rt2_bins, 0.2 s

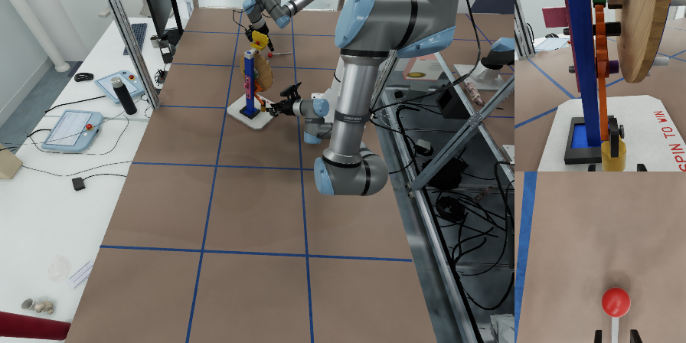R 355 -511 65, -44 -14 -89, 31 -95 -1, 29. L 353 84 91, 69 -53 -50, -62 -78 -3, 39. Camera 383 1114 1006, 2 -57 -82, -100 -4 0

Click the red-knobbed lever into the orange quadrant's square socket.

0 128 128 127 127 128 128 172 128 128 128 128 128 128 141
